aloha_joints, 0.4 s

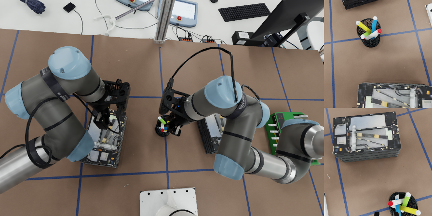R joints 28 -37 111 -107 110 1, 359 41 301, 5 25 -97, 96 -27 -2, 24. L joints -49 -110 -126 -83 -132 39, 398 242 291, -5 -25 -97, -98 19 0, 88. Camera 149 195 980, 36 -18 -92, -7 -98 17
[-0.855, -1.927, -2.193, -1.456, -2.310, 0.689, 1.00, 0.485, -0.652, 1.942, -1.868, 1.916, 0.015, 0.27]

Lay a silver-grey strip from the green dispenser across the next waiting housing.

[-0.855, -1.927, -2.192, -1.456, -2.310, 0.689, 1.00, 0.484, -0.648, 1.940, -1.875, 1.914, 0.977, 0.29]
